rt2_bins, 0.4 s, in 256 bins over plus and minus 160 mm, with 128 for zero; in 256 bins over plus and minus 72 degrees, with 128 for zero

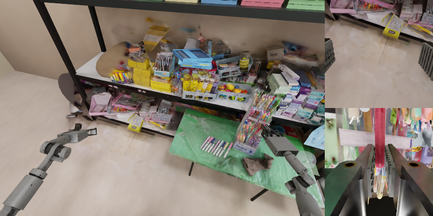R 612 -578 248, 97 -3 -22, 3 100 -2, 10. L 613 444 230, 75 0 -66, 1 -100 2, 81. Base. Camera 60 0 957, 71 1 -71, 0 -100 -1

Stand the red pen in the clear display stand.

0 127 128 114 129 128 128 255 128 128 128 128 128 128 0 128 128 128
